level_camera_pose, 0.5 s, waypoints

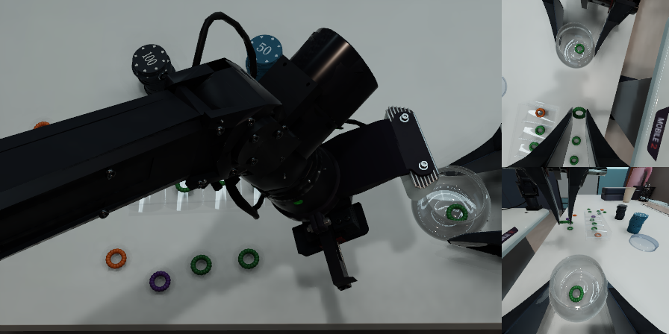R 160 660 286, -94 35 1, 1 0 100, 74. L 43 610 253, 38 92 5, 21 -3 -98, 20. Camera 685, -6 89 45, 100 7 0
R540665321406535501501500600074 L511652313538592505521497402020

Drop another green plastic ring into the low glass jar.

R540665321406535501501500600033 L530650319566574513519500402000
